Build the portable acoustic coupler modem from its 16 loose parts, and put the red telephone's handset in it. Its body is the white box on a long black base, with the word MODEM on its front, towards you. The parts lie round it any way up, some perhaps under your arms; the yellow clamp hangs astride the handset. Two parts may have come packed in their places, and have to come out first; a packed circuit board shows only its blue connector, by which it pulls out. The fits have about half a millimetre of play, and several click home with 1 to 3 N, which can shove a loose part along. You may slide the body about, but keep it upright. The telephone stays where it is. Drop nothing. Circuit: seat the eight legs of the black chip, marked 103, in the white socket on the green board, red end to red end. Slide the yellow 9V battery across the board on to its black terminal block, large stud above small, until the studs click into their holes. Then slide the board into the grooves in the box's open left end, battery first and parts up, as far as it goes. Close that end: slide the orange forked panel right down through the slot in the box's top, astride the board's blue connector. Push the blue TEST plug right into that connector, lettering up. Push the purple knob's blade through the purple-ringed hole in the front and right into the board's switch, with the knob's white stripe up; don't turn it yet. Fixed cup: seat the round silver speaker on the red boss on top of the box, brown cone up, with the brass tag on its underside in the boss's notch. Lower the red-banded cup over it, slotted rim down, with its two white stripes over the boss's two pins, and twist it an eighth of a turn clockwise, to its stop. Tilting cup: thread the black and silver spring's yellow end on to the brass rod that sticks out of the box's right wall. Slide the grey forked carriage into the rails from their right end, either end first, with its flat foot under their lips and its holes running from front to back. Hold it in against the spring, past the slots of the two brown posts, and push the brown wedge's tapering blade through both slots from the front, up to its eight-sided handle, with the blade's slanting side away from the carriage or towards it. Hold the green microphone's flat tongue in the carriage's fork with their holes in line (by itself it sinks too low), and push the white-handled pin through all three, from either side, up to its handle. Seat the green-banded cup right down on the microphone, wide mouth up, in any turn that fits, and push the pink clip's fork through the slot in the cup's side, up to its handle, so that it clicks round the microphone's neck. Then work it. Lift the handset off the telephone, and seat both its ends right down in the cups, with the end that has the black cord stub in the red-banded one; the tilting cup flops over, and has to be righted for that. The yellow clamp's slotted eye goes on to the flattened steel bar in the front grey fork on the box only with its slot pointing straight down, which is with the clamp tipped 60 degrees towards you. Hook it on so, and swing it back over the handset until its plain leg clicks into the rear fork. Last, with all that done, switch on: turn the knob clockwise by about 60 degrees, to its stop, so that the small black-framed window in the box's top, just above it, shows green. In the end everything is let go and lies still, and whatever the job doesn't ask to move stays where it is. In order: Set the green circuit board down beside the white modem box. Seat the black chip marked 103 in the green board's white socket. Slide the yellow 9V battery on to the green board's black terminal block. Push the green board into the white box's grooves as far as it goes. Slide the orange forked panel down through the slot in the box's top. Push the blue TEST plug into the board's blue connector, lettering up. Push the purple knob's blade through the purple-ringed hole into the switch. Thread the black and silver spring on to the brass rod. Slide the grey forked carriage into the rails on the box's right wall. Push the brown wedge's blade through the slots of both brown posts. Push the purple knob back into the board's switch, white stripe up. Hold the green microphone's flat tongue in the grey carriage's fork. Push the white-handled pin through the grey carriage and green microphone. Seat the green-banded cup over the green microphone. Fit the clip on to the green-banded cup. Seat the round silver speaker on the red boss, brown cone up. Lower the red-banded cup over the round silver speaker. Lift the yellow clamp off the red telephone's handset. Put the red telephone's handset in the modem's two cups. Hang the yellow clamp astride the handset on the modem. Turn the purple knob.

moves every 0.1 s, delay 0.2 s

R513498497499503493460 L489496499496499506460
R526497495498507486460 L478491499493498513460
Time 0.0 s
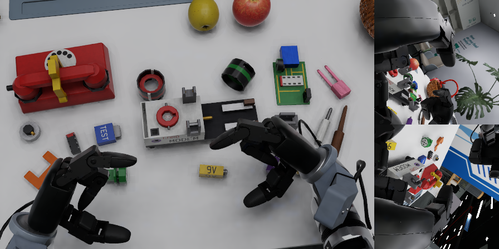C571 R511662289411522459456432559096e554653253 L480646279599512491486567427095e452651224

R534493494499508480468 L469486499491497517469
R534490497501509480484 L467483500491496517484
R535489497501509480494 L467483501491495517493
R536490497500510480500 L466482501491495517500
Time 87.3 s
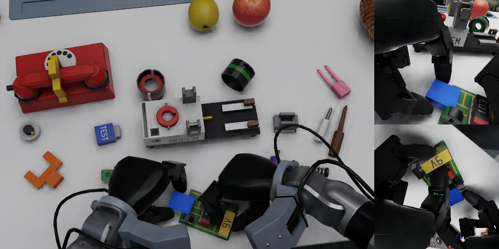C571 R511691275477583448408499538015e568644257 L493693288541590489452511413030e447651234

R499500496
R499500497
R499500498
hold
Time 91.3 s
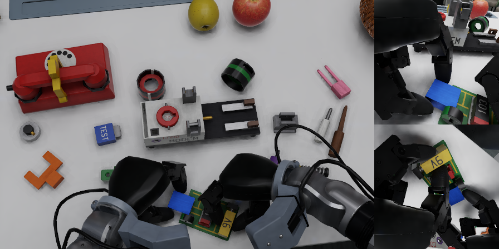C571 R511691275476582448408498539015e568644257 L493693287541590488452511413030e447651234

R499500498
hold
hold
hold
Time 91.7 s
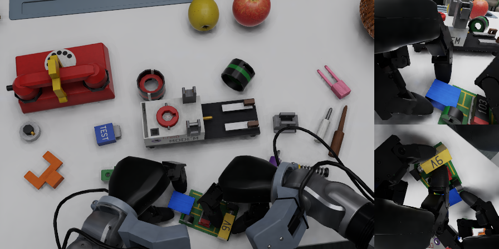C571 R511691274477582447407498537015e568645257 L493693287541590488452511413030e447651234

hold
R499500500
R498499500501500499490
hold
R499500501
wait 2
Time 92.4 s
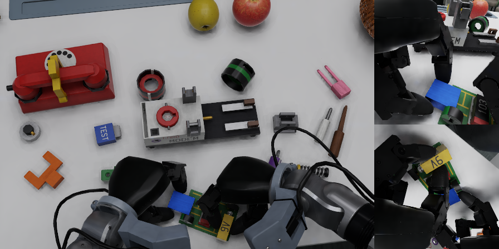C571 R510691274477582448407498537015e568645257 L493693287541590488452511413030e447651234

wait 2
R501500502
R502500503
R502500504
R502500504
R502500504
R503500504
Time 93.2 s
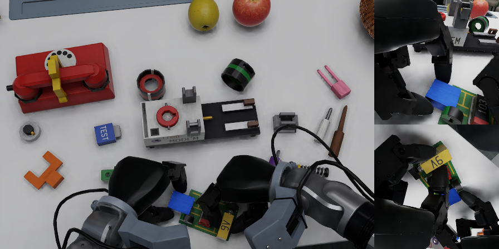C571 R510691275478583448407498536015e567645258 L493693288541590489452511413030e447651234

R503499504
R503499505
R502499505
R502499504
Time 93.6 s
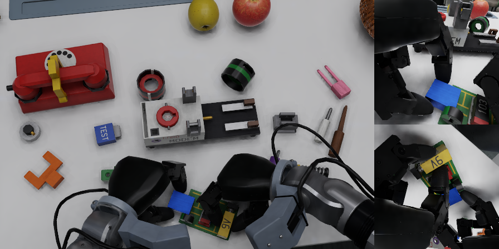C571 R511691275478582448407498536015e567644258 L493693288541590489452511413030e447651234

R501499503
R501499503
R501499503
R501499503
R501499502
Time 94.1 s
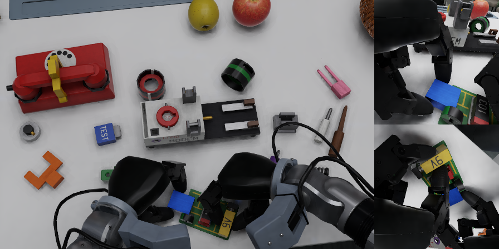C571 R511691276478582448407498536015e567644258 L493693288541590489453511413030e447651234

hold
hold
hold
hold
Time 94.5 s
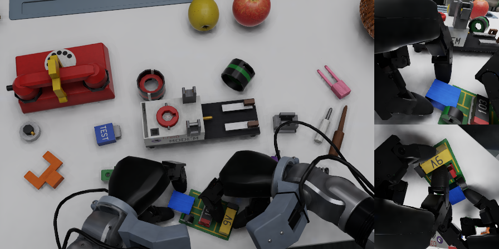C571 R511691277478582448407498537015e567644259 L493693288541590489452511413030e447651234

R500500500500500500520
R501500501500500500520
R500500501500500500516
R501500501500500500510
R501493502500500500508
R502486503500500500507
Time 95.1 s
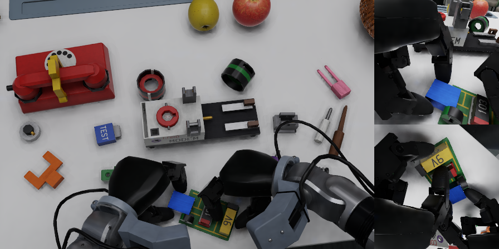C571 R512691277477582448407498538024e568644259 L493693287541590488452511413030e447651234

R501481504501504501506
R500481505501507503505
R500484505501513505505
R501487506502517507505
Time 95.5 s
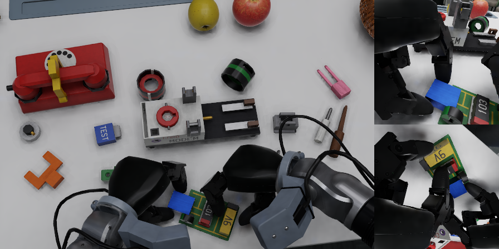C571 R512686278475583450409497541025e570643257 L493693287541590488452511413030e447651234

R501489509503520507500
R500489513503521507500
R500489518503521507500 L500494500
R501489521503521507500 L500488500501498500490
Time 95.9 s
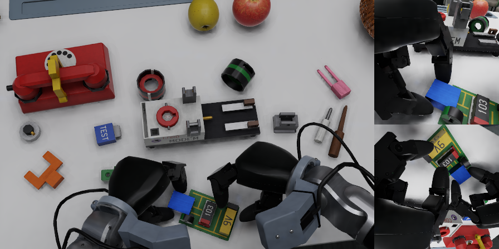C571 R512682281458581458420489560026e572642252 L493693287541590488452511413030e447651234

R501488524503520507500 L493475503501494500490
R502488525503520507500 L487466507501492500490
R502491518502514505500 L488471508501493500490
R501496509501507502500 L483475510501494498490
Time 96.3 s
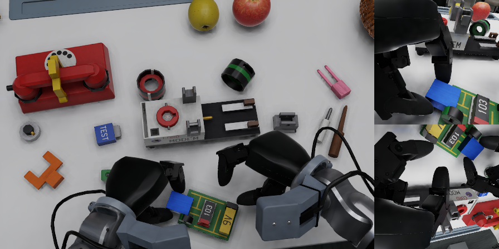C571 R511678290443577473439481577026e572643249 L491687287540591490456509411030e446650232

R500499502 L475478512501494498490
L468476514501493499490
L468477517501494499490
L466480519501494499490
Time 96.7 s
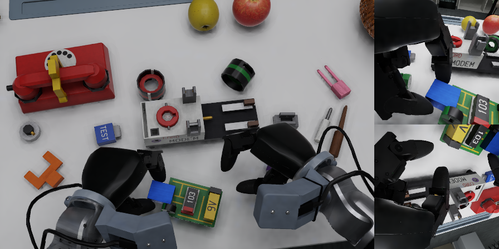C571 R512677293440576477444480580026e571644249 L483680291541591493463509408030e442647231

L465482520501494499490
L463484522501493498490
L463486524502493499490
L462487525502494499490
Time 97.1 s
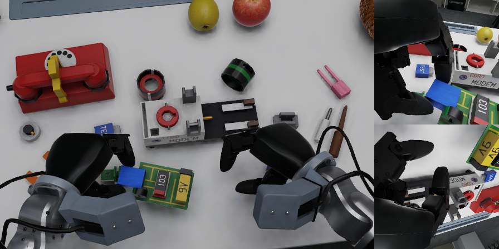C571 R511677293439576477444480580026e571644249 L472675296542591495469509406030e437643232

L463491527502493499490
L463494529501492499490
L464496529501492499490
L468501528501491500490
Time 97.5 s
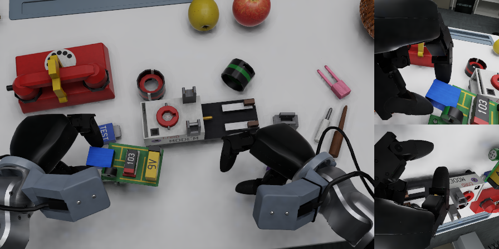C571 R511677293440576477444480580026e571644249 L460673304542591498475510404030e435641237

L472506528501490500490
L482513525501489499490
L488516520501490500490
L493511513501493500490
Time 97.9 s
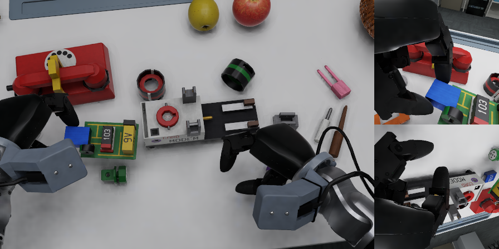C571 R511677293440576477444480580026e571644249 L452676312543590502485509402030e436641243

L496508510502494501490
L498507509502494501490
L499504508502495501490
L498503507502496501490
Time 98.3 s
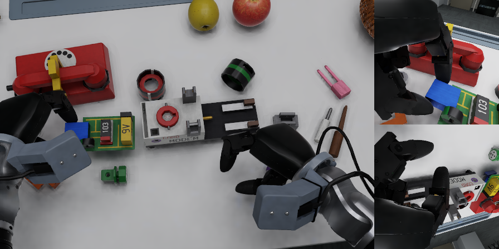C571 R511677293440576477444480580026e571644249 L452681315543590504491508401030e438643246

L499502507503496500490
L500502507503496500490
L499499506503497500490
L499499506502498501490
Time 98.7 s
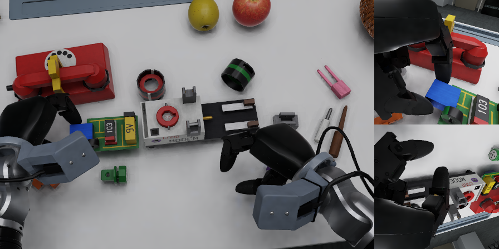C571 R511677293440576477444480580026e571644249 L452684315543590505495508400030e440645247

L500500506
L501502505
L500499506
L499497506
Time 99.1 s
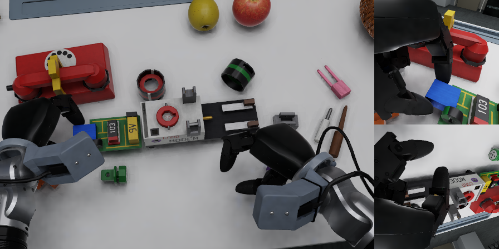C571 R511677293440576477444480580026e571644249 L453687315542591505496508400030e441646247

L498495506
L498494506
L498494506
L498494506
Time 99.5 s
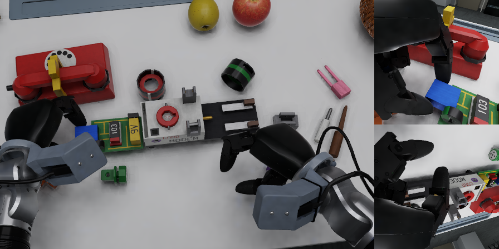C571 R511677293440576477444480580026e571644249 L454687315542591505496508400030e441646247

L498495505
L498496503
L498497502
hold
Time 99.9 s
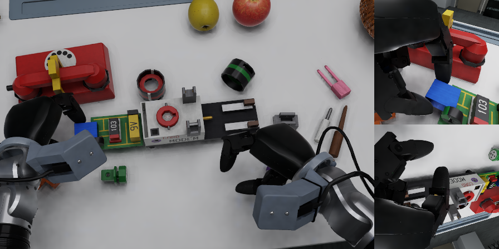C571 R511677293440576477444480580026e571644249 L453686317542591507496510401030e441646248

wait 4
L502500499500499499490
L503500499
L503500499
L502502498
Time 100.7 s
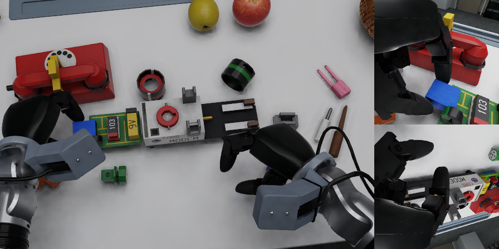C571 R511677293440576477444480580026e571644249 L453685317541591508497511401030e441646248

L502502498
L502502498
L502502498
L501502498
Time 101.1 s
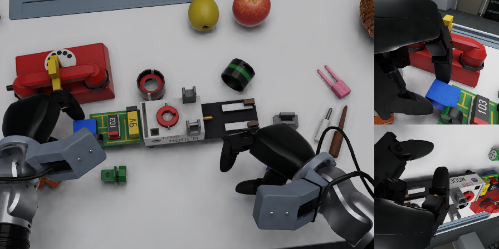C571 R511677293440576477444480580026e571644249 L453685317542590509497511401030e441646248

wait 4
L502500499500500499490
L503500499
L504500500
L503500501
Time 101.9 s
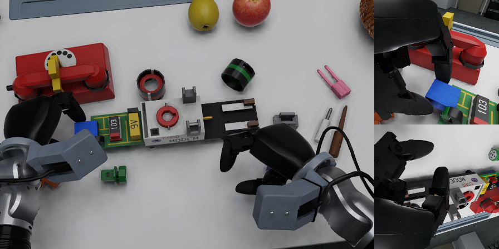C571 R511677293440576477444480580026e571644249 L454686316543590508498510401030e441646247

L503500501
L503500500
L504500500
L503500500
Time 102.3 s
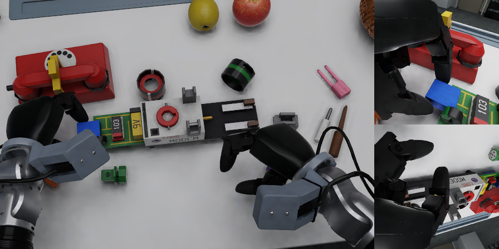C571 R511677293440576477444480580026e571644249 L455685317543590508498510401030e442646247

L504500500
L503500500
L504501500
L504501500
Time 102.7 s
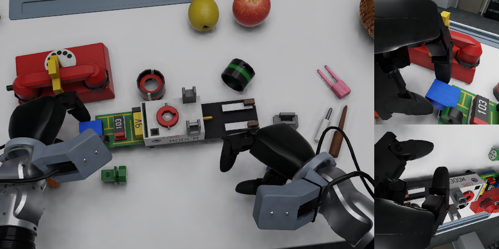C571 R511677293440576477444480580026e571644249 L456685317543590509498510401030e442647247

L503501500
hold
hold
hold
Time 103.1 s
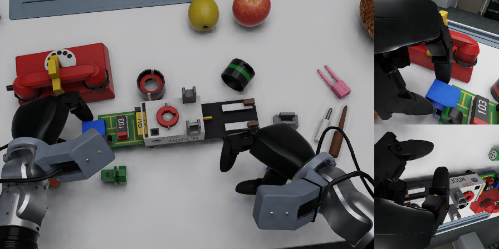C571 R511677293440576477444480580026e571644249 L457685317544590508498510401030e442647247

L504500500500501500507
L507500501
L510500501
L510500501
L511500501
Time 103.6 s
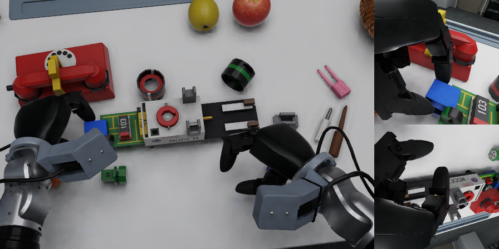C571 R511677293440576477444480580026e571644249 L458685317544589508499510401030e443647247

L511500501
L511500501
L511500501
L508499501
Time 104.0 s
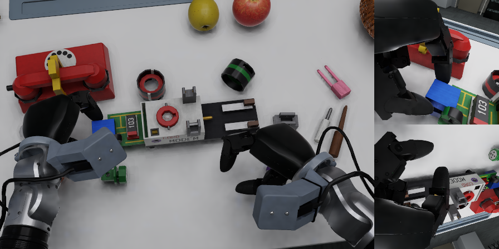C571 R511677293440576477444480580026e571644249 L462686317544589509499510401030e444648247

L508499501
L508499501
L509499501500501499500
L509499501
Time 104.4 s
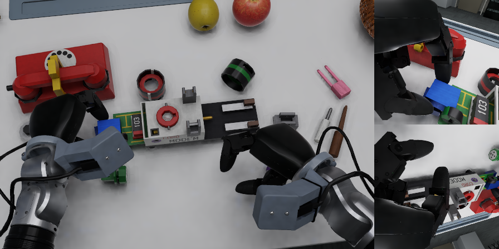C571 R511677293440576477444480580026e571644249 L464686317544589508499510401030e445649247

L509499501
L509499501
L506499501
L504499501
